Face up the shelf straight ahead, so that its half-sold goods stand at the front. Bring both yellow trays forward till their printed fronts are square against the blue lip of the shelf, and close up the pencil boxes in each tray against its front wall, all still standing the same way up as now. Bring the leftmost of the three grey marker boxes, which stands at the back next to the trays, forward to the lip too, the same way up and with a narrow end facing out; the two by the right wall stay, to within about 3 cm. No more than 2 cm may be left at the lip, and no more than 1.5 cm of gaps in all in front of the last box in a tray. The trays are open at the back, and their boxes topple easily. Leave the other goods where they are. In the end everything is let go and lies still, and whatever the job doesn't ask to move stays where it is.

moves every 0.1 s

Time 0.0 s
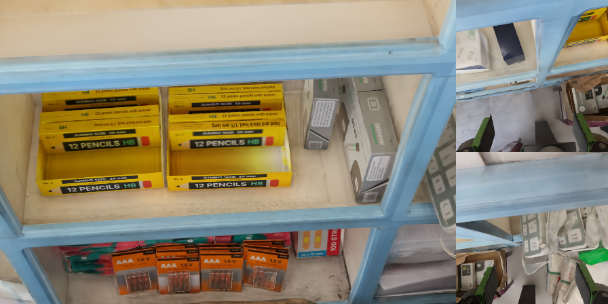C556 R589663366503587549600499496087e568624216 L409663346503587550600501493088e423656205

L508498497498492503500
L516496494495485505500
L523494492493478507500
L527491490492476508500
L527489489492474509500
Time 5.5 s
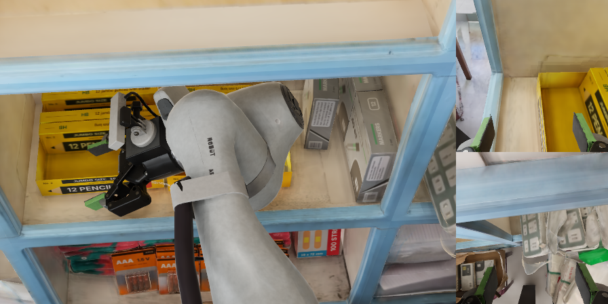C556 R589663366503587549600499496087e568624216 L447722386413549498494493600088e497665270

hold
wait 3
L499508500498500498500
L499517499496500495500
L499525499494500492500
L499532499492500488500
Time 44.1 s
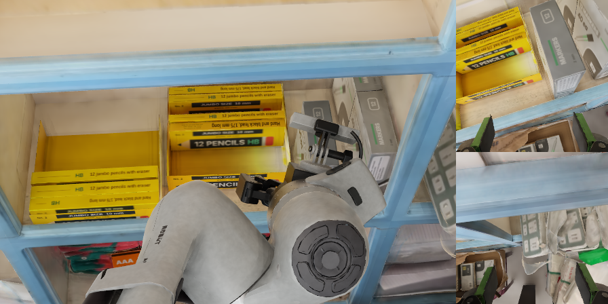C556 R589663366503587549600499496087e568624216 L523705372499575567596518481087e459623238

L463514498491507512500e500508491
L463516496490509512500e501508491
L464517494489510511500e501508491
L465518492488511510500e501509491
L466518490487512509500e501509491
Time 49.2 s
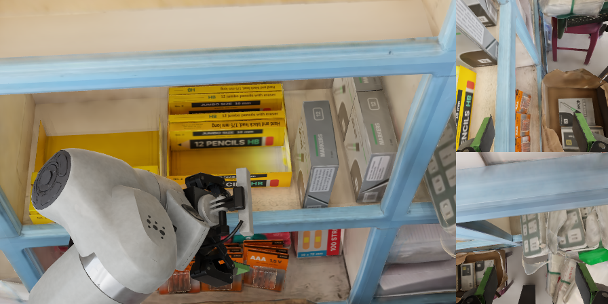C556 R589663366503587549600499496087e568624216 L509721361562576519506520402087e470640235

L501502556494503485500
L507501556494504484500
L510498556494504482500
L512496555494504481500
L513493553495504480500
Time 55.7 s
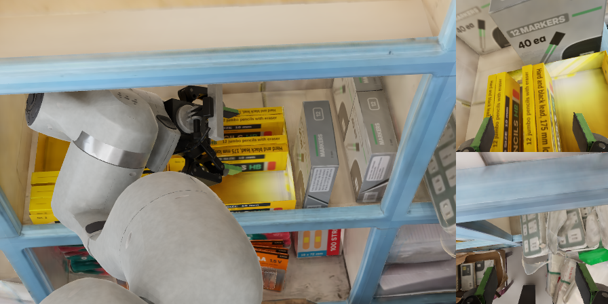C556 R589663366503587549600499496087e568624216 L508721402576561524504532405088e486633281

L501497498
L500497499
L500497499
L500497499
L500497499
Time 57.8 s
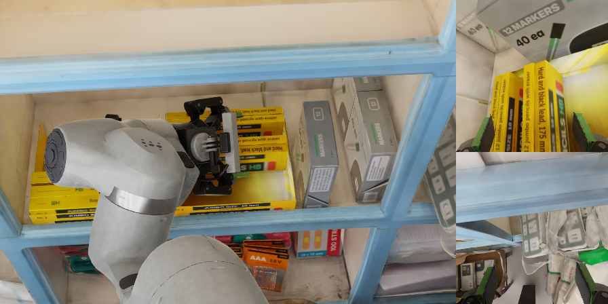C556 R589663366503587549600499496087e568624216 L510724404570556544509554417087e488639269

L489516510508499510500
L489512513505500507500
L492507516503500505500e515540501
L494506519502500503500e515539506
L495505523502500503500
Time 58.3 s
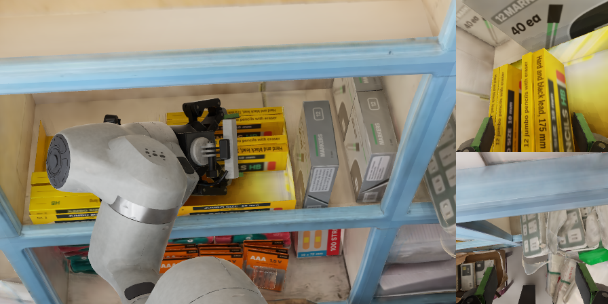C556 R589663366503587549600499496087e568624216 L508727405567557547507559420087e492648267

L494506526502499504500
L495506527502499504500
L496507526501499504500e513536515
L496508521501499503500e511533511
L496509516501499504500
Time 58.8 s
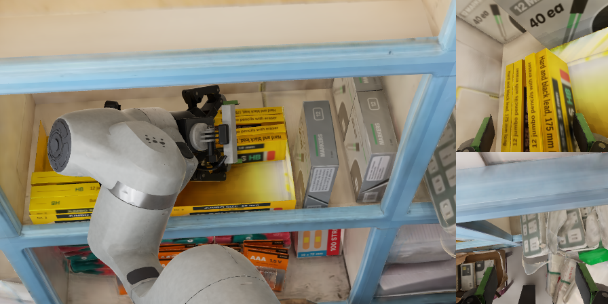C556 R589663366503587549600499496087e568624216 L508726411567557548507560420087e495653271

L496509512501499504500
L496509509501499504500
L496506508494500501500
L496504507486501499500
L495501507480502497500
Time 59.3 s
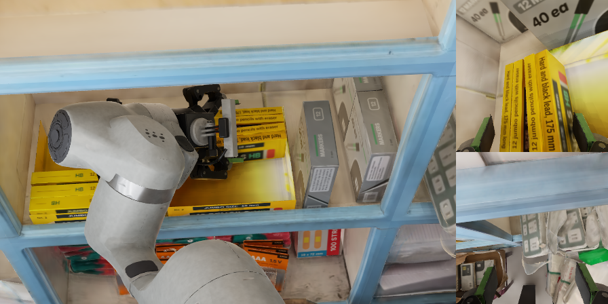C556 R589663366503587549600499496087e568624216 L509727412568558545507556417087e496655273

L494497507477503497500
L495495507477503495500
L498495505476503493500
L500496502476502491500
L501495501476502490500
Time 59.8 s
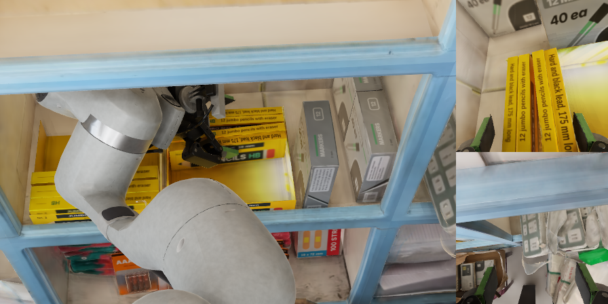C556 R589663366503587549600499496087e568624216 L507727414573564523508525404087e495652289

L502494500476502489500
L503495500476502489500
L504495501483502492500
L504495501490502495500
L505496500495502497500
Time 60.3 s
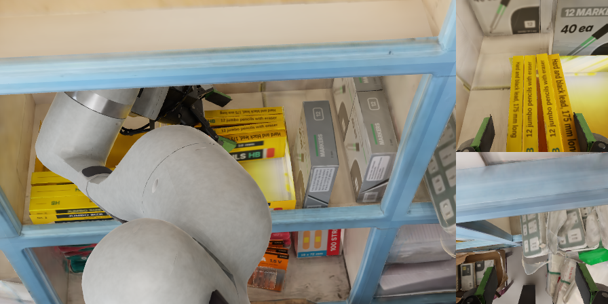C556 R589663366503587549600499496087e568624216 L506726415579561508508502400087e492648302

L505497497497502498500
L504498496
L503497497
L502497499
L501497501
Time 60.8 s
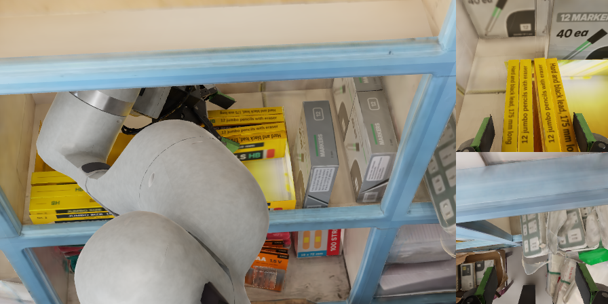C556 R589663366503587549600499496087e568624216 L508725413580560505507500400087e491646303

L499499502
L499501502
L499502501
L499503500
L499504500502500502460
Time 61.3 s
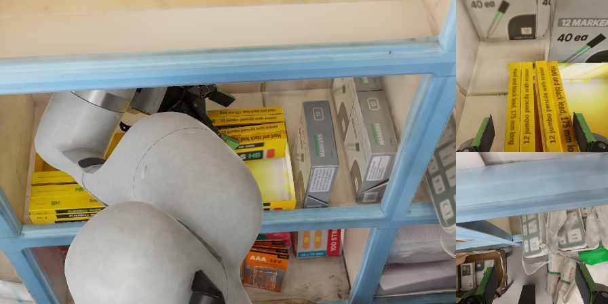C556 R589663366503587549600499496087e568624216 L508724414581559505507499400087e490644304

L499504500502500502460
L499503500502500502460
L500503500502500501460
L500502499502500501460
L500502499501500501460
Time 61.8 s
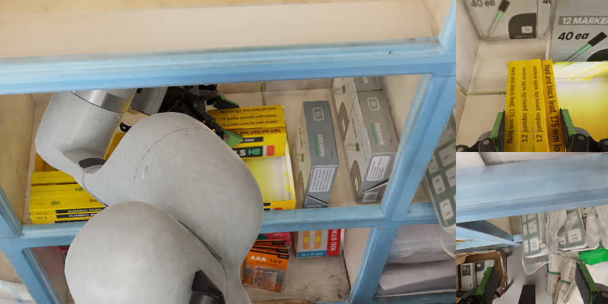C556 R589663366503587549600499496087e568624216 L507725414580559505507499400062e490644304

L500502499501500501460
L500502499
L500502499
L500502499
L500502499
L500497499
L500491499
L499492499
L499492499
L499492500
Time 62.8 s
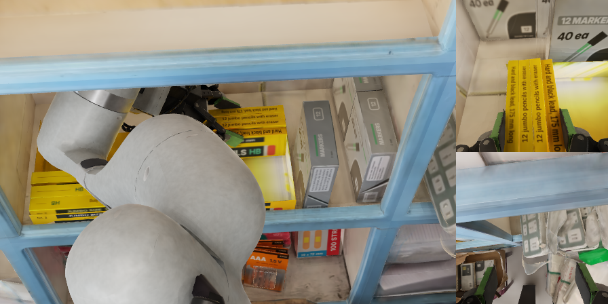C556 R589663366503587549600499496087e568624216 L508725414580560506506501400062e490644303

L498492500
L498492500
L498492500
L499492499
L500494498
L501496497
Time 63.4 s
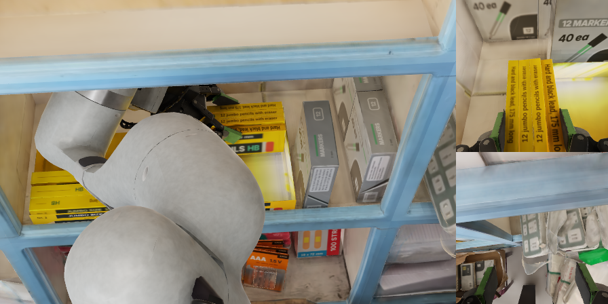C556 R589663366503587549600499496087e568624216 L507723415579561506507502400062e490644303

L501498497
L501499498
hold
hold
hold
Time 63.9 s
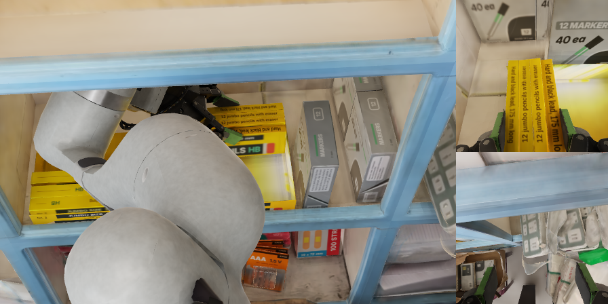C556 R589663366503587549600499496087e568624216 L507723414580560506507500400062e490644302

hold
hold
L501500486
L503500471
L503500468
L505499460
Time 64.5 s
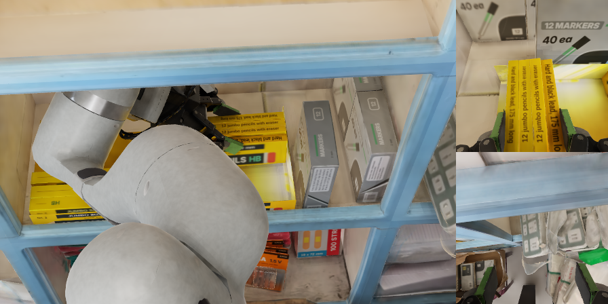C556 R589663366503587549600499496087e568624216 L508723409580560505507499400062e491643299

L505499456501501500490
L503498463
L502498465
L501498469
L500498473
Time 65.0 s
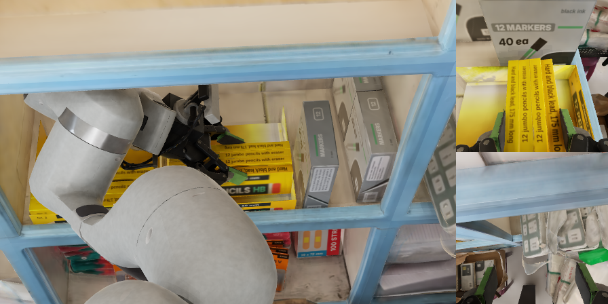C556 R589663366503587549600499496087e568624216 L509723394579561503505498400062e492642285

L500498477503500498490
L500498484503500498490
L500498488503500498490
L500498491503500499490
L501498493504500499490
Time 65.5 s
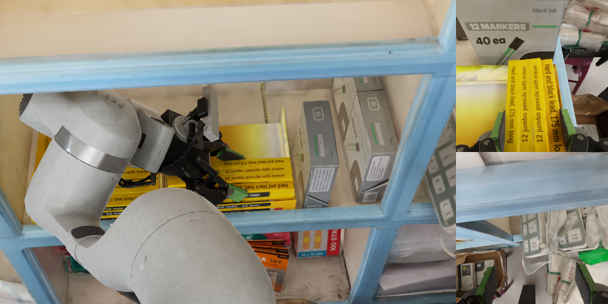C556 R589663366503587549600499496087e568624216 L509723387579561503505498400062e491641279

L501499494504500499490
L501502494503500498490
L501506495502500498490
L501509495
L501509495
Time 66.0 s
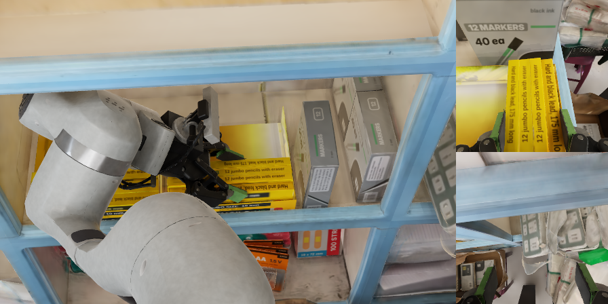C556 R589663366503587549600499496087e568624216 L509723387579562504505499400061e491641277

L501509495
L502508495
L502508495
L502506496
L503504496
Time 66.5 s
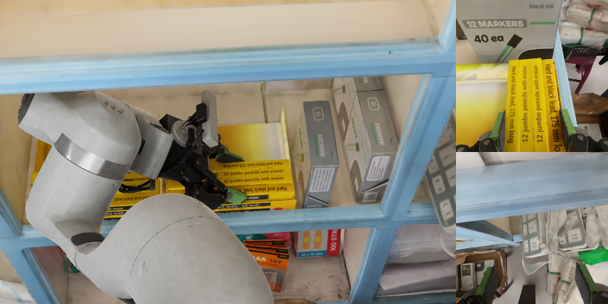C556 R589663366503587549600499496087e568624216 L508724387579561505506500400061e490640277

L503504496
L503504496
L503504496
L503503496
L502502497
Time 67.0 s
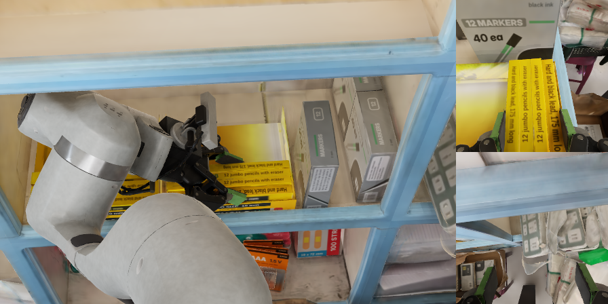C556 R589663366503587549600499496087e568624216 L509724386579561505506501400061e490639277

L502502497500501499527
L502502497500501499527
L502502497500501499527
L502502498500501500521
L499501502501500500508
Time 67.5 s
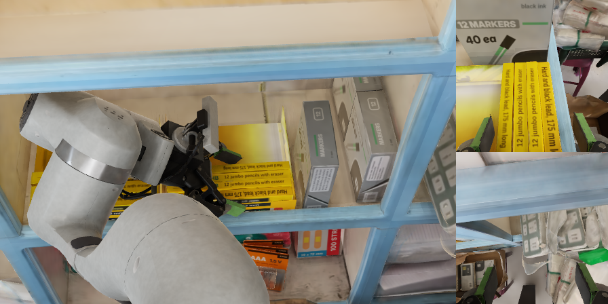C556 R589663366503587549600499496087e568624216 L510725384580559503505499400088e489638277

L498500504
L497500504
L497500504
L498501504
L498501504
L498501504
L498501504
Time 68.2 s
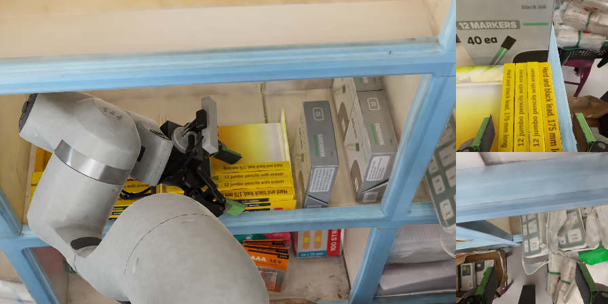C556 R589663366503587549600499496087e568624216 L509725385581559504505500400087e489638277

L498491501
L499482499501500502500
L501479483503500503500
L503480466504500504500
L503488460503500505500
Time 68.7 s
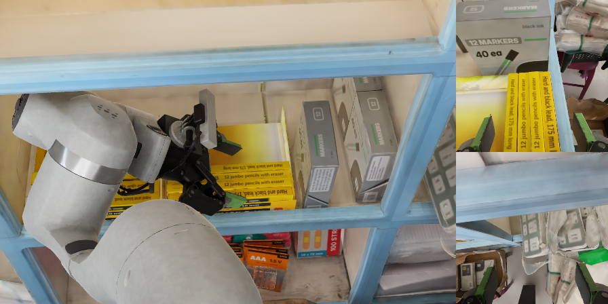C556 R589663366503587549600499496087e568624216 L510719383581558507505505400087e487637271

L502493452504500506500
L501495452504499506500
L500494455505499506500
L499494467504498505500
L499494473504498505500
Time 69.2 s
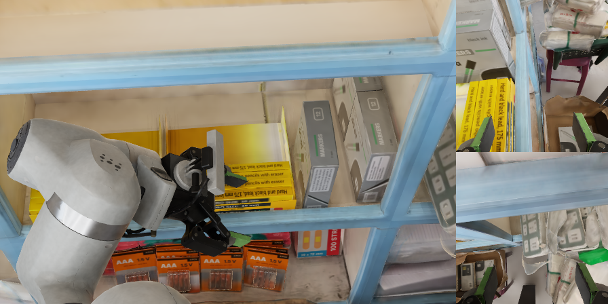C556 R589663366503587549600499496087e568624216 L511717367579560510504511401087e480636251

L498494479504497504500
L498494482504497504500
L499494483503497504500e486520460
L499494484503498504500e486517464
L500494486502498503500
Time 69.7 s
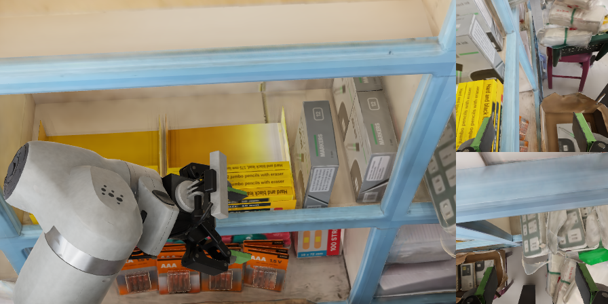C556 R589663366503587549600499496087e568624216 L511716361577562513504515401087e475638240

L500494487502498502500
L499494489502498502500
L499494489502498502500
L499493491502498502500
L499494493501498502500
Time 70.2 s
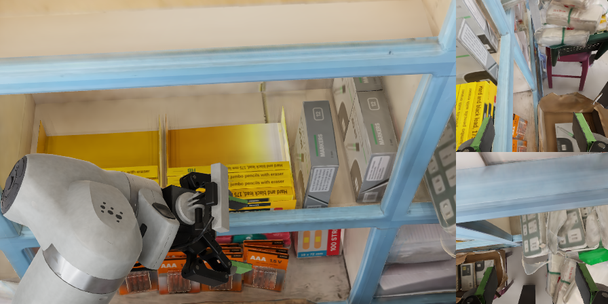C556 R589663366503587549600499496087e568624216 L511716357577562514504517402087e471639235

L499494496501498502500e494513483
L499495498e496512486
L500495499
L500495498
L500496498
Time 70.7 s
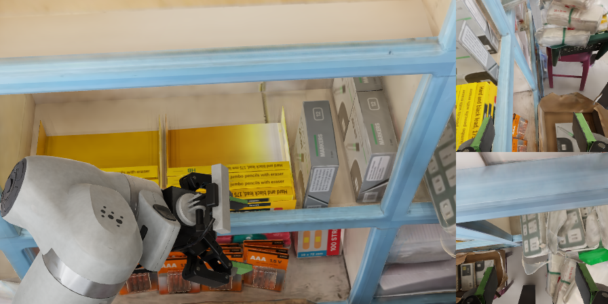C556 R589663366503587549600499496087e568624216 L511715357577562515505518402087e470640233

L499497498
L498499499
hold
hold
hold
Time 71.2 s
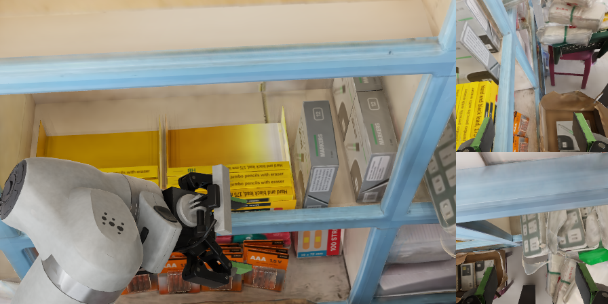C556 R589663366503587549600499496087e568624216 L511714357576563516506519402087e469643230

hold
hold
hold
hold
hold
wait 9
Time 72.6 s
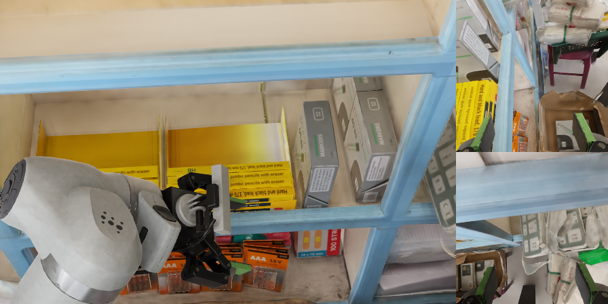C556 R589663366503587549600499496087e568624216 L510714357576563516505518402087e469643230

hold
L502500500
hold
hold
hold
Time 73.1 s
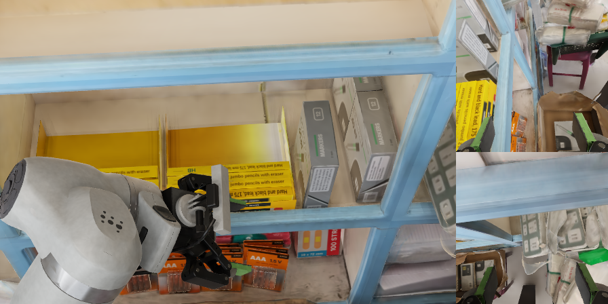C556 R589663366503587549600499496087e568624216 L510714356576563515506517402087e469642231

hold
hold
hold
hold
hold
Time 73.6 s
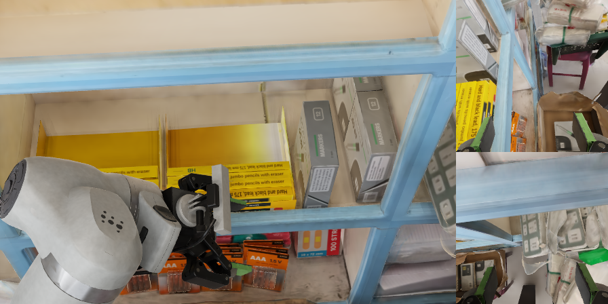C556 R589663366503587549600499496087e568624216 L511714356576563515505517402087e469642231

done
